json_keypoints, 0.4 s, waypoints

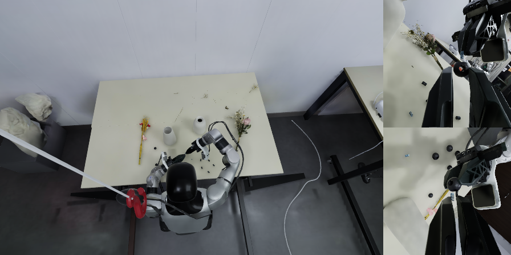R 272 -24 138, -21 74 -64, -60 42 68, 2. L 256 2 118, 44 -87 21, -74 -22 63, 14. Camera -106 -25 1160, 46 -3 -89, -7 -100 0
{"right": {"points": [296.8, -112.1, 214.9, 278.7, -28.5, 130.1, 265.2, -19.0, 145.2]}, "left": {"points": [203.8, 106.7, 91.9, 243.5, -1.9, 128.4, 269.0, 5.6, 106.6]}}

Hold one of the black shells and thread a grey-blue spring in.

{"right": {"points": [295.0, -110.8, 219.3, 277.7, -24.8, 136.7, 265.5, -16.6, 150.2]}, "left": {"points": [201.7, 103.3, 92.3, 246.0, -3.7, 125.4, 260.9, 0.5, 112.7]}}
